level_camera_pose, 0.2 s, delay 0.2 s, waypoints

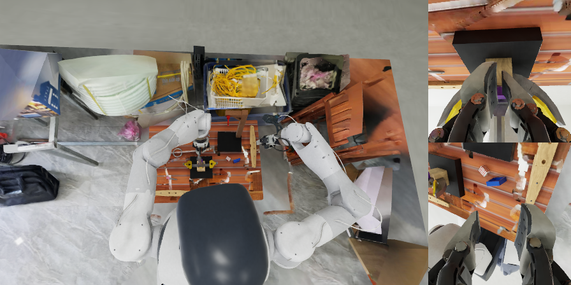R 236 1125 354, -49 87 11, 87 48 11, 38. L -63 1239 343, 0 95 -32, 100 0 0, 3. Camera 1325, 0 95 30, 100 0 0
R559781338451587511587548511038 L484810336500595468600500500003

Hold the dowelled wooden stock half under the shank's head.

R566793338450586507587549506038 L484810336499595469600501500003
